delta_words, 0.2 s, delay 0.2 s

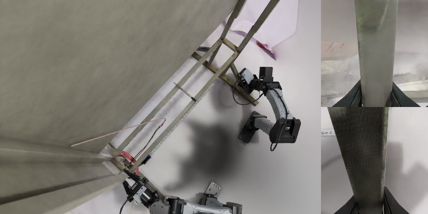R 478 1286 461, -41 83 38, 68 0 74, 22. L -143 934 -42, -74 -10 67, 67 0 74, 27. Camera 1385, 0 97 24, 100 0 0

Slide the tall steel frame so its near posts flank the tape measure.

R right 3 up 9 near 5 tipleft 1 open 42 L right 5 down 2 near 4 tipaway 0 open 37
